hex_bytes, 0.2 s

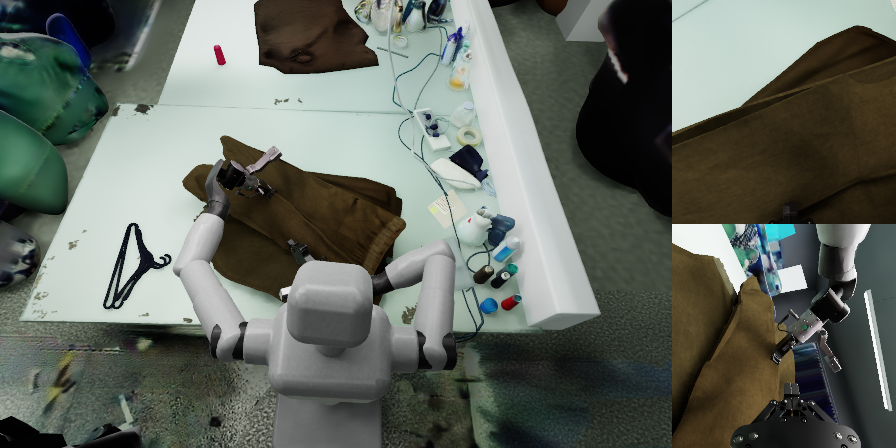R -131 1054 516, -68 -4 73, 19 -97 12, 0. L -223 1140 784, 41 84 35, 64 1 -77, 0. Camera 1288, 2 87 49, 100 -2 0

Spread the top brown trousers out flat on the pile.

8037FB7FE800800800FFF7FF8027FB800800800FFF
